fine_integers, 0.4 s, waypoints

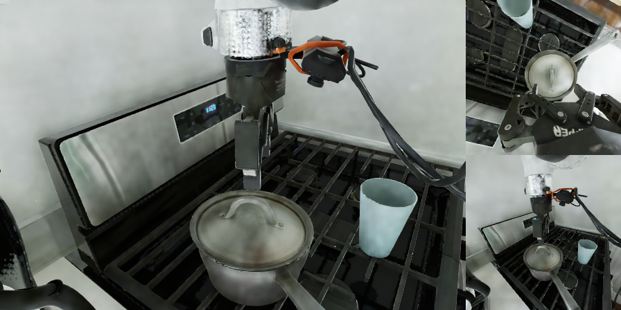R 528 56 270, -2 -2 -100, -36 93 -1, 88. Camera 334 387 502, 52 -72 -47, -82 -57 -4
52756,5594,27047,5632,-30658,196,8768

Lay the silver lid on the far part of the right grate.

53921,6311,26598,6233,-30800,12,8769
